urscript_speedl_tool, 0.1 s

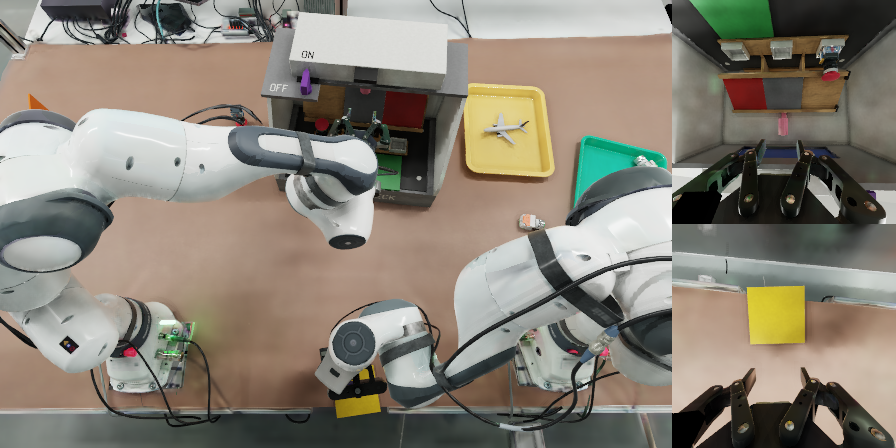R 21 985 26, 0 100 0, -99 0 -14, 70. L 50 735 544, 12 24 96, -99 -1 13, 51. Camera 1042, -1 94 35, 100 1 0

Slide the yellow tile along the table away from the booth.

speedl(in_tool([-0.001, -0.003, -0.003, 0.00, 0.00, 0.00]), a=5) # right
rq_move(44) # right
speedl(in_tool([0.022, 0.012, 0.060, -0.02, -0.05, 0.03]), a=5) # left
rq_move(100) # left
